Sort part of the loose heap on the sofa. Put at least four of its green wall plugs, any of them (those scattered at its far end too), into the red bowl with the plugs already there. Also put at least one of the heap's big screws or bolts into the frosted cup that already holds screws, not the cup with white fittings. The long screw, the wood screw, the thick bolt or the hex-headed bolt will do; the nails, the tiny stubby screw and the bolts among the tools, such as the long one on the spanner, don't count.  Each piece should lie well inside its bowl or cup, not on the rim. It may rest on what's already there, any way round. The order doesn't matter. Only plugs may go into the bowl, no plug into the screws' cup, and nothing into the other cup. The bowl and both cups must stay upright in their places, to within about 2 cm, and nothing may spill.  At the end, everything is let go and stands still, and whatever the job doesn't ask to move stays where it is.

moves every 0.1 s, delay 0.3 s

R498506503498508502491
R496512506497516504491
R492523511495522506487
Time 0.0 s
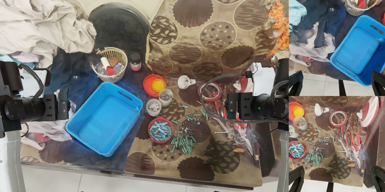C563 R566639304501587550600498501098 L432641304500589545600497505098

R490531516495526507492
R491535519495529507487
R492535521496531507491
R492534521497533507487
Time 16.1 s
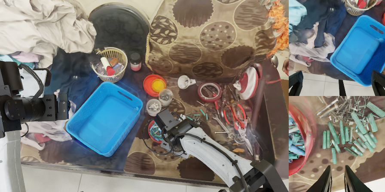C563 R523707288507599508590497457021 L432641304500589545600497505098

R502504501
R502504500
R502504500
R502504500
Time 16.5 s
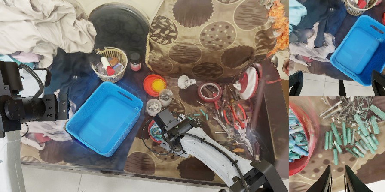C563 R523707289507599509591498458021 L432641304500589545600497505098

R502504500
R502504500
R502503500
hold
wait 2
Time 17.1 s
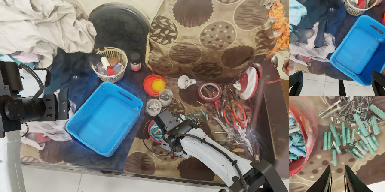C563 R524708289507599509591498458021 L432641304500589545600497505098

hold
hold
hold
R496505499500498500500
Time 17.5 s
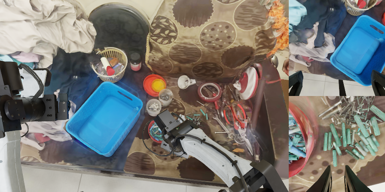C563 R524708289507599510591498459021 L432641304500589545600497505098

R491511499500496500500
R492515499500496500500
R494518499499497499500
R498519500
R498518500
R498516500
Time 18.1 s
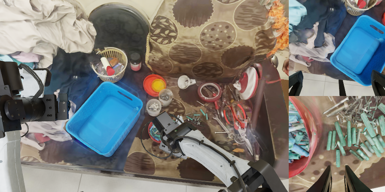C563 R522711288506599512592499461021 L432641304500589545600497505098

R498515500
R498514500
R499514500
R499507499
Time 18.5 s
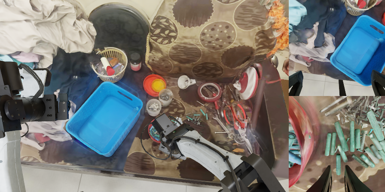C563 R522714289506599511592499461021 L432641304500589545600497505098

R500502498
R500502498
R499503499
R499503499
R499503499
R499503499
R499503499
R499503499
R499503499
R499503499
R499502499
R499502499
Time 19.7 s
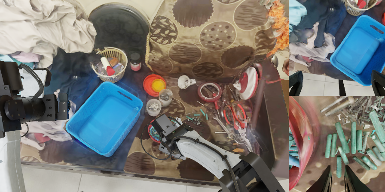C563 R522715289506599512592499462021 L432641304500589545600497505098

R499502499
R499502499
R499502499
R499502499499500501487
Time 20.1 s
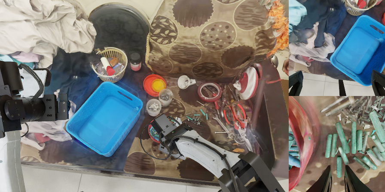C563 R522715289507599511592498462021 L432641304500589545600497505098

R499503499499500501487
R500502498499500500493
R502502497
R502502497
R502502497
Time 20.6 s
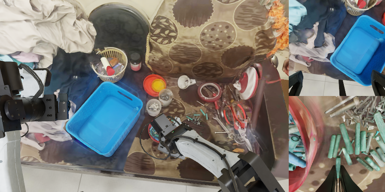C563 R521715289506599512593499462007 L432641304500589545600497505098

R502502497498500499492
R502502497498500499492
R503502497
R503502497
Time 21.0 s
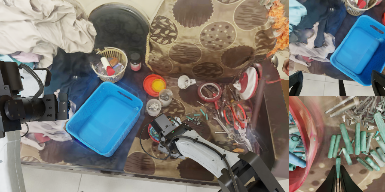C563 R521715289506599512593499462005 L432641304500589545600497505098

R503502497
R502493496497501500496
R502485496496501501496
R502467497494501501496
R499451500494500503496
R494442515495500504496
R492442524495500504496
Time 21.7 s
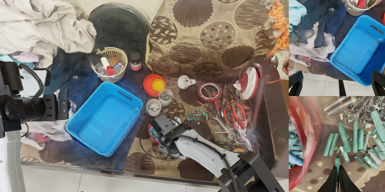C563 R521713288508599509593496463005 L432641304500589545600497505098

R491461530494500503496
R491484529491500501496
R493500524490499500496
R495500515492499501496
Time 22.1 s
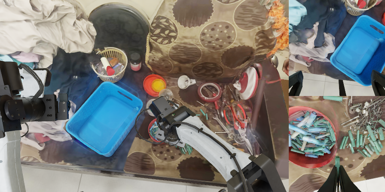C563 R517695300503599510593501462005 L432641304500589545600497505098

R496503510496500502496
R498506506498500503496
R498510506
R497511508
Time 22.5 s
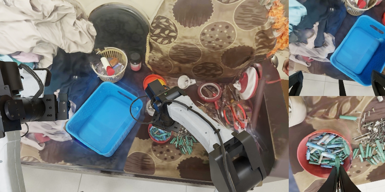C563 R515698307505600502593496463005 L432641304500589545600497505098

R497507507501501503496
R498506504501501503496
R499506502
R500508500
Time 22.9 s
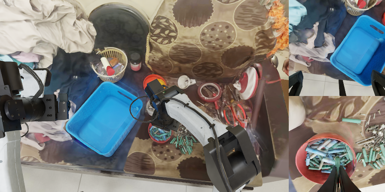C563 R514702308505600500593495463005 L432641304500589545600497505098

R500506500
R500506500
R500506500
R500503499
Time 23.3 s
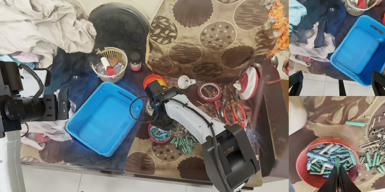C563 R514704309505600501593496463005 L432641304500589545600497505098

R501500499
hold
hold
hold
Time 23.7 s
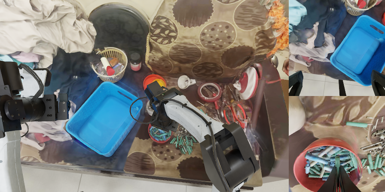C563 R514705309504600501593496463005 L432641304500589545600497505098

hold
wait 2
R499498499
R499498500
R499498500
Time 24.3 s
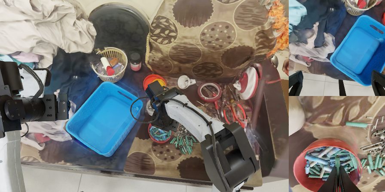C563 R514705309503600500593497462005 L432641304500589545600497505098

R500498500
R500498501
R500498501
R500497501
R500497501
R500497501501500500518
R500497501501500500518
R500497501501500500514
R500497501
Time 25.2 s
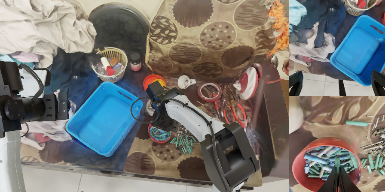C563 R514706309503600500593497462007 L432641304500589545600497505098

R500497501
R500497501
R500489501
R501482501
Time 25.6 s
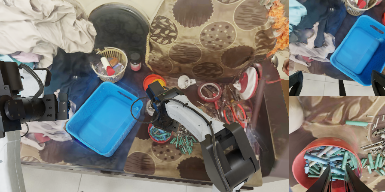C563 R514706309503600500593497462021 L432641304500589545600497505098

R509471506501494500500
R518461512502487501500
R530467518502484501500
R537478518501482500500
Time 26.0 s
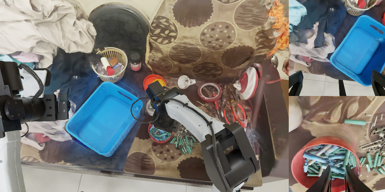C563 R514704308503600499593497463021 L432641304500589545600497505098

R535489514499483499500
R535495514499481499500
R535496517499480499500
R533498518500481500500
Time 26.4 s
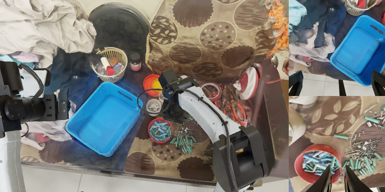C563 R526696315502600501597499474021 L432641304500589545600497505098

R534501520499481499500
R534504520498481499500
R532505519498482499500
R534506519498482499500
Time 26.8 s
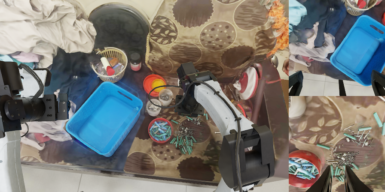C563 R538694320501600503599499489021 L432641304500589545600497505098

R535507518499481500500
R532508518499482500500
R527520515498481500500
R521531515499480500500
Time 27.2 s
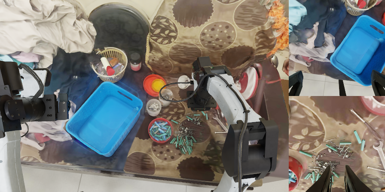C563 R550696326501600502600499503021 L432641304500589545600497505098

R515534513499482500500
R509536511500481500500
R503537506500480500500
R500530504500484500500
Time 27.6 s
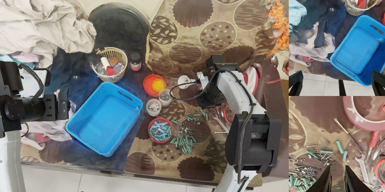C563 R559701330500600501598499519021 L432641304500589545600497505098

R499526504500490500500
R499522505500494500500
R499522503500497500500
R499523501
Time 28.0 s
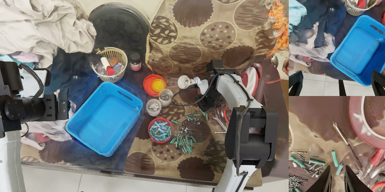C563 R560709330500600501594500533021 L432641304500589545600497505098

R499523500
R499521501
R499519500
R499518500
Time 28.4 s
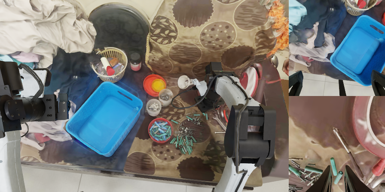C563 R560713331500600502594499535021 L432641304500589545600497505098

R499511499
R499504499
R499504499
R499505499
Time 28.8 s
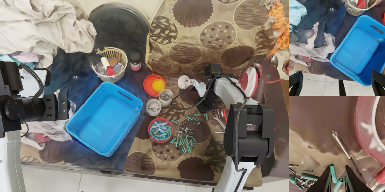C563 R560715331500600503594499535021 L432641304500589545600497505098

R499505499
R499504499
R499504499
R499505499
R499505499
R499504499
R499504499
R499505499
R499505499
R499504499
R499504499
R499505499498499500487
R499505499498499500487
R499505499498499500493
R499504499
R499505499
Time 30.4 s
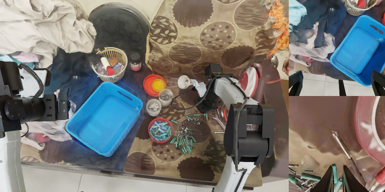C563 R560715331500600503594499535008 L432641304500589545600497505098

R499504499
R499504499498500500492
R499504499498500500492
R499504499
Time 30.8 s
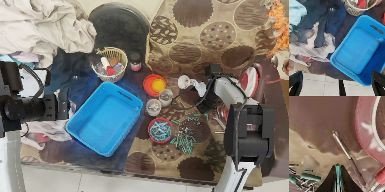C563 R560715331500600503594499535008 L432641304500589545600497505098

R499504499
R499504499
R499495499498503500496
R500486499499507500496
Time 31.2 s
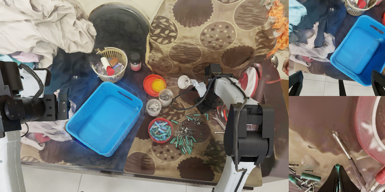C563 R560715331500600503594499535005 L432641304500589545600497505098

R499469499499510500496
R498453499500512500496
R484444494501513500496
R470440486501514500496
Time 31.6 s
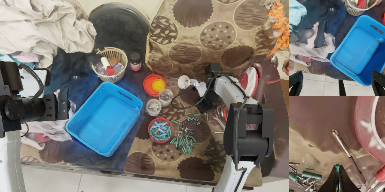C563 R560713331500600500595500532005 L432641304500589545600497505098

R458453479501512500496
R454467478501512500496
R456482478501512500496
R459491477500513500496
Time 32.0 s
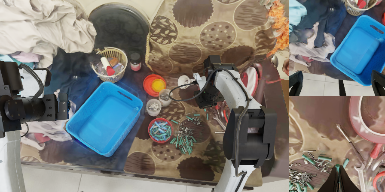C563 R553699330501600500597499523005 L432641304500589545600497505098

R460494477501513500496
R459492479502513500496
R473490486503511501496
R473490488504511501496
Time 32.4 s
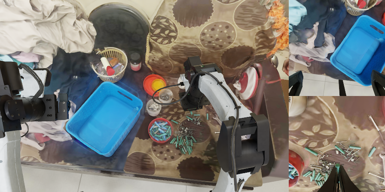C563 R538697323502600498599499516005 L432641304500589545600497505098

R470491486503511501496
R463492483503512501496
R470491487504509501496
R470492487504510501496
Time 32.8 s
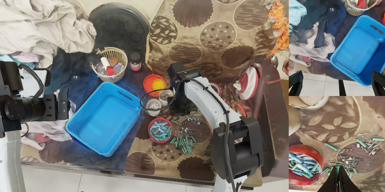C563 R528697319503600498600498508005 L432641304500589545600497505098

R470494487503511502496
R466494486504511502496
R471494489504509502496
R479503493503507502496
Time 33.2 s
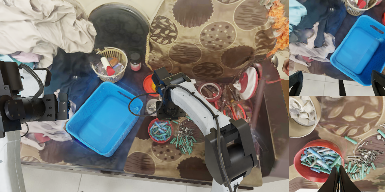C563 R517697314503600498600497502005 L432641304500589545600497505098

R488509498503506502496
R491514499503505502496
R492516499502504501496
R492512500502502502496
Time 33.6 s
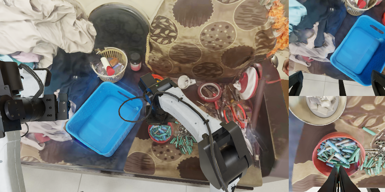C563 R509698311503600499600497498005 L432641304500589545600497505098

R493511501502502502496
R496511501
R497512500
R497510500
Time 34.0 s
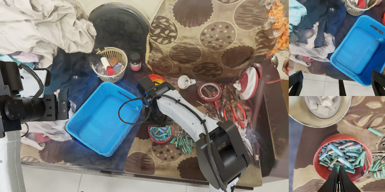C563 R508701310503600500600497496005 L432641304500589545600497505098

R497510500
R497510500
R497507499
R497504499
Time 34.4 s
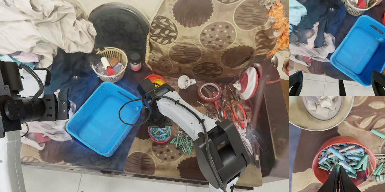C563 R508703311503600501600498495005 L432641304500589545600497505098

R497502499
R497502499
R497502499
R497502499
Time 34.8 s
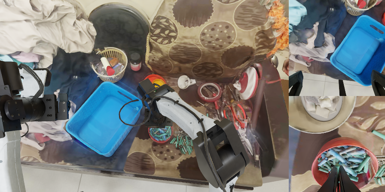C563 R508704311502600501600498495005 L432641304500589545600497505098

R497502499
R498502499
R499502499
R499501499
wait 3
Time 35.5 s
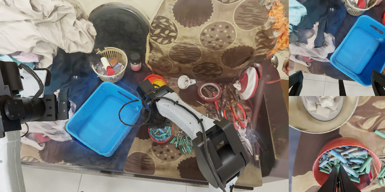C563 R508705310502600501600498494005 L432641304500589545600497505098

R500499499500500500520
R500499500500500500520
R500499500500500500515
hold
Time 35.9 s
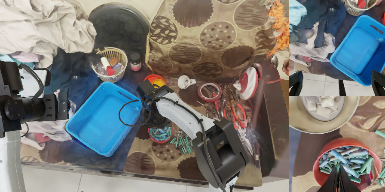C563 R507705310502600501600498494008 L432641304500589545600497505098

hold
hold
R501490500
R501481500
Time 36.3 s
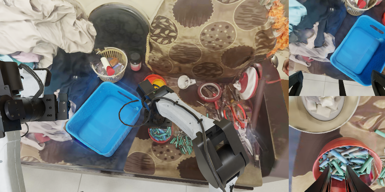C563 R507705310502600501600498494023 L432641304500589545600497505098

R513470503500499500500
R524461508501498500500
R537466510502497501500
R547473512502497501500
R548481511502495501500
R547490508501494500500
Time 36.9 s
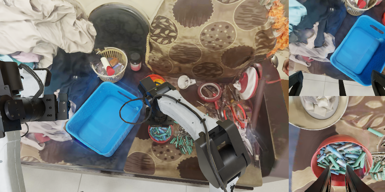C563 R512700312502600499600497494023 L432641304500589545600497505098

R546494506500493499500
R546494506500493500500
R546492508502493500500
R546492508502493500500
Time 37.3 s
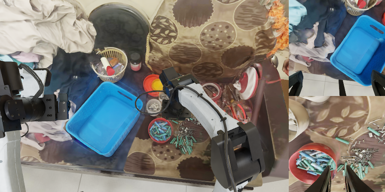C563 R527697316502600500600498494023 L432641304500589545600497505098

R545492508502492500500
R545493510502492500500
R545494511502492500500
R545495512503493500500
